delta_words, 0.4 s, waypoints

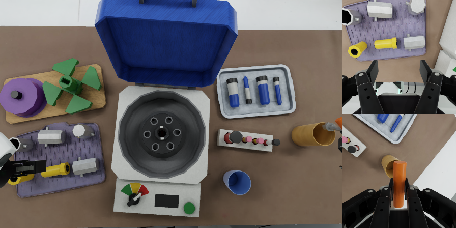R 480 564 43, 27 95 18, 73 -32 60, 21. L -351 579 -45, -1 100 0, 100 1 7, 68. Camera 851, 2 99 16, 100 -2 0

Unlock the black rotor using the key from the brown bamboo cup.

R right 20 down 9 near 5 tipaway 1 ccw 1 close 21 L open 1
